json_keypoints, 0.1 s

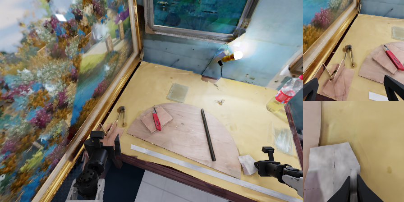R 398 -527 38, 51 0 -86, 0 -100 0, 9. L 451 234 261, 93 -4 -36, -4 -100 2, 90. Base. Camera 157 57 864, 63 -2 -77, -1 -100 2
{"right": {"points": [336.0, -527.3, 140.8, 397.8, -512.8, 38.0, 397.7, -541.5, 37.9]}, "left": {"points": [339.0, 239.0, 303.6, 449.0, 179.4, 261.9, 453.0, 288.8, 259.7]}, "base": [0.0, 0.0, 0.000]}

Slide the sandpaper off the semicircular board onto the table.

{"right": {"points": [334.0, -562.6, 139.8, 396.2, -554.7, 36.9, 395.4, -574.7, 36.9]}, "left": {"points": [339.0, 239.0, 303.6, 449.1, 179.5, 261.9, 453.0, 288.7, 259.7]}}
